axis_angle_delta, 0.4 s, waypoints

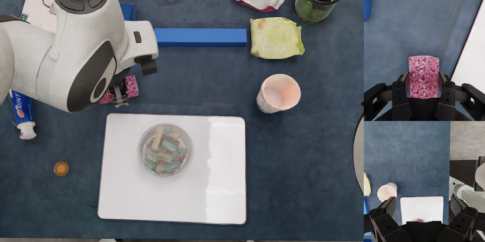R 328 -251 306, -2 -1 -100, -100 -1 2, 85. L 482 134 30, 0 1 -100, -95 -30 -1, 46. Camera 192 -13 781, 28 2 -96, 6 -100 0

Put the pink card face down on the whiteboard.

left position: -1.3 0.2 3.2; rotation: -0.79 0.34 -0.50 0.2; gripper: 4.6
